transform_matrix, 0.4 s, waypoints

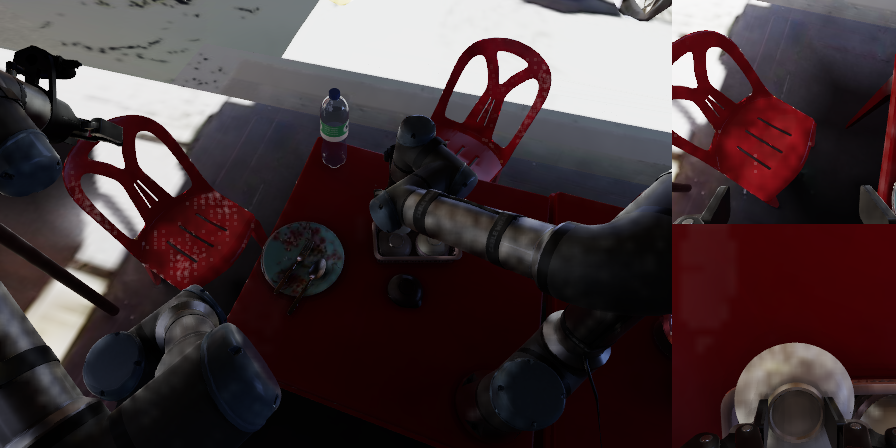R 460 -170 94, 0 0 -100, 8 -100 0, 42. L 368 450 423, 48 1 -88, 2 -100 0, 87. Camera -124 -36 974, 52 3 -85, 6 -100 1
right matrix: 0.997 0.076 -0.002 0.460 0.076 -0.997 -0.005 -0.170 -0.002 0.005 -1.000 0.094; gripper: 0.042
left matrix: 0.879 0.022 0.476 0.368 0.021 -1.000 0.007 0.450 0.476 0.004 -0.880 0.423; gripper: 0.087

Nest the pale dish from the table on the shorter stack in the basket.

right matrix: 0.997 0.076 0.001 0.402 0.076 -0.997 -0.003 -0.176 0.001 0.003 -1.000 0.089; gripper: 0.028
